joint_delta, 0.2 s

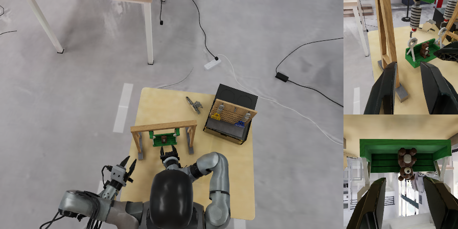R joints -96 -21 118 -17 -79 40 78, 291 41 89, 82 23 -52, -26 97 3, 40. L joints 37 114 -34 -32 -39 -71 41, 205 183 161, 91 -38 -18, -38 -92 0, 26. Camera 9 22 1073, 42 1 -91, 7 -100 2

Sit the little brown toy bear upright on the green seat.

R491463533455476507472501 L500500500500500500500501
